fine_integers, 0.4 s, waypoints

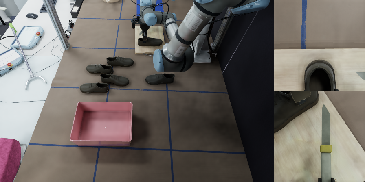R 342 -238 66, 12 23 -97, 88 -47 0, 18. L 369 -48 62, 0 0 -100, 4 -100 0, 45. Camera 382 1123 1031, 2 -57 -82, -100 -3 -1
34167,-23814,6650,-25604,-15411,-3330,1754,36860,-4840,6214,31377,583,-3,4510

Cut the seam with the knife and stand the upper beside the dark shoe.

34214,-21947,5953,-25595,-15383,-3348,34,36835,-4834,6152,31415,578,-32,477
